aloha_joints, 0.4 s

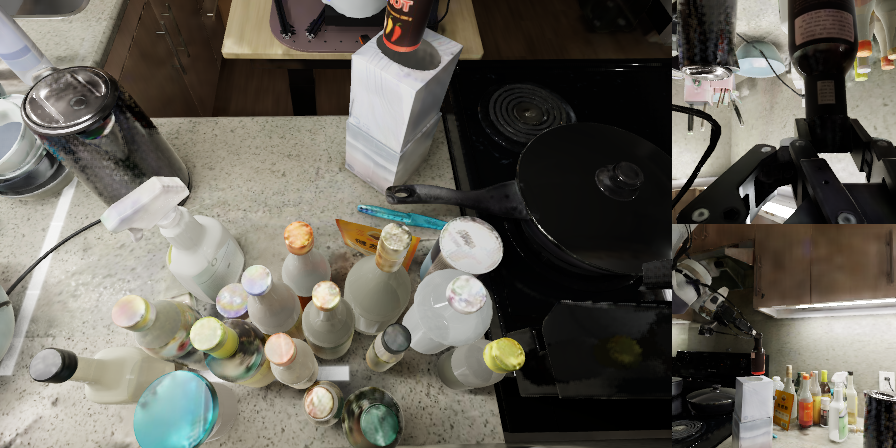R joints 64 -25 -31 -134 -75 98 113, 512 35 421, 52 -69 -50, 80 60 1, 33. Camera 936 -54 592, -45 0 -90, 0 100 0
[1.122, -0.444, -0.540, -2.343, -1.307, 1.704, 1.972, 0.37]

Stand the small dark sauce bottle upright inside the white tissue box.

[1.122, -0.450, -0.525, -2.357, -1.294, 1.714, 1.958, 0.00]
